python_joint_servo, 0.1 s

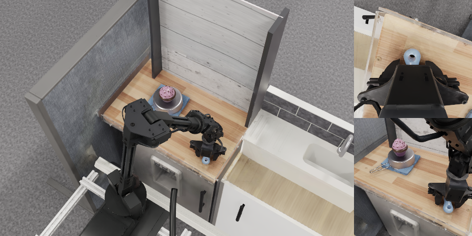R joints -21 12 37 3 42 136, 246 -94 13, -1 2 -100, -34 94 2, 39. Camera -249 -329 1107, 43 29 -86, 55 -84 -1
arm.servo_j([-0.366, 0.209, 0.645, 0.048, 0.732, 2.382])
arm.gripper.move(0.039)

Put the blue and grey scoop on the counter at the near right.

arm.servo_j([-0.369, 0.109, 0.593, 0.036, 0.872, 2.396])
arm.gripper.move(0.056)
